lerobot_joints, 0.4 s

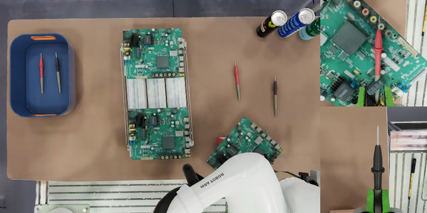R joints -33 -58 12 -163 10 106 62, 248 -498 172, 0 -2 -100, -100 2 0, 10. L joints -53 39 -23 -64 14 101 16, 285 -270 166, 1 -1 -100, -100 -1 -1, 19. Camera 455 0 846, 4 -1 -100, -1 -100 1
{"right_j1.pos": -32.5, "right_j2.pos": -57.6, "right_j3.pos": 11.8, "right_j4.pos": -162.5, "right_j5.pos": 10.1, "right_j6.pos": 106.0, "right_j7.pos": 61.9, "right_grip.pos": 12, "left_j1.pos": -53.0, "left_j2.pos": 39.0, "left_j3.pos": -23.1, "left_j4.pos": -64.1, "left_j5.pos": 14.1, "left_j6.pos": 100.7, "left_j7.pos": 15.9, "left_grip.pos": 23}

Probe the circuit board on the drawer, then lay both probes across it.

{"right_j1.pos": -30.7, "right_j2.pos": -59.9, "right_j3.pos": 13.6, "right_j4.pos": -163.6, "right_j5.pos": 11.9, "right_j6.pos": 105.1, "right_j7.pos": 64.1, "right_grip.pos": 0, "left_j1.pos": -46.5, "left_j2.pos": 28.4, "left_j3.pos": -23.0, "left_j4.pos": -80.8, "left_j5.pos": 11.0, "left_j6.pos": 108.7, "left_j7.pos": 12.5, "left_grip.pos": 23}
